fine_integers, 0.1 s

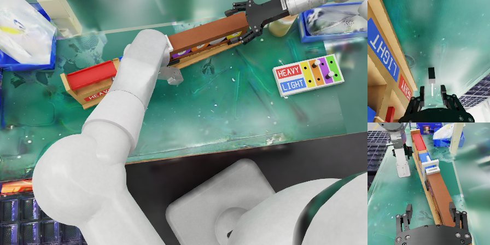R 486 -210 198, 34 82 -46, 93 -38 0, 70. L 507 144 66, 8 43 -90, -98 17 0, 30. Camera 192 124 948, 19 -12 -97, -53 -85 0
48639,-21017,19800,-18892,-12666,-11554,7001,50750,14422,6577,-17792,21216,4015,3046

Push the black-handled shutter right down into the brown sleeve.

49555,-19715,19535,-18699,-12645,-11634,7060,50788,14436,6591,-17792,21219,4011,3016
